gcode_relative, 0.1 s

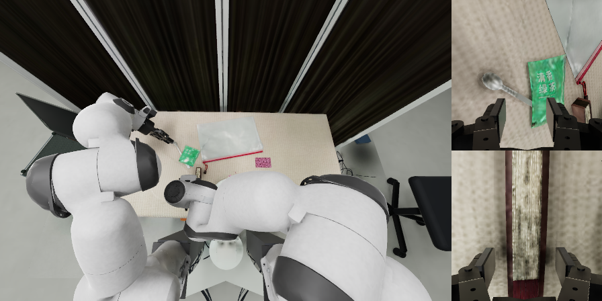R 251 155 29, -1 -3 -100, 3 -100 3, 52. L 545 319 72, -22 -64 -73, -26 -68 68, 36. Camera 197 10 866, 36 1 -93, 3 -100 0

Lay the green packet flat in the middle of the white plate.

T1 G91 G1 X3.1 Y-0.2 Z9.7 A0.0 B0.0 C0.0 S59.5
T2 G91 G1 X0.1 Y-0.3 Z0.4 A0.0 B0.0 C0.0 S36.4
